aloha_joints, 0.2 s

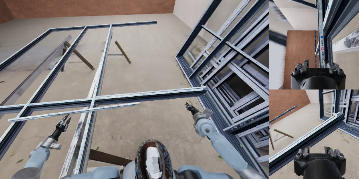R joints -86 5 88 131 145 -15 69, 495 -379 910, 89 -11 -45, -32 -86 -41, 49. L joints 41 35 42 -91 1 -39 -61, 421 620 864, 98 -22 0, 0 1 -100, 45. Camera -65 56 1669, 70 2 -71, 0 -100 -2
[0.715, 0.605, 0.726, -1.584, 0.010, -0.679, -1.060, 0.43, -1.506, 0.086, 1.531, 2.281, 2.531, -0.268, 1.208, 0.47]

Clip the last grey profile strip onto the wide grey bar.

[0.706, 0.598, 0.744, -1.595, -0.002, -0.682, -1.063, 0.44, -1.506, 0.086, 1.531, 2.281, 2.531, -0.268, 1.208, 0.49]
